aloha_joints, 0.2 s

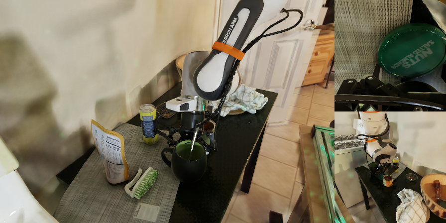R joints -42 35 40 -136 1 158 -108, 472 82 7, -7 38 -92, -98 -17 0, 88. Camera 302 575 540, 37 -75 -55, -91 -41 -5
[-0.730, 0.613, 0.695, -2.382, 0.013, 2.766, -1.878, 1.00]

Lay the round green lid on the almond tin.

[-0.695, 0.591, 0.667, -2.383, -0.005, 2.770, -1.850, 1.00]
